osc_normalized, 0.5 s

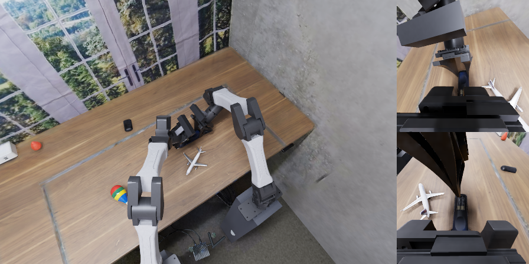R 422 -221 17, 1 76 -65, 100 -3 -2, 38. L 420 -130 63, 15 -76 -63, -97 3 -25, 0. Camera -48 97 991, 42 -28 -86, -56 -83 0

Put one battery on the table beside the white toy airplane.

[-0.001, -0.010, 0.000, 0.007, 0.002, -0.010, 0.28, 0.002, -0.005, -0.026, 0.004, 0.053, 0.002, 0.59]
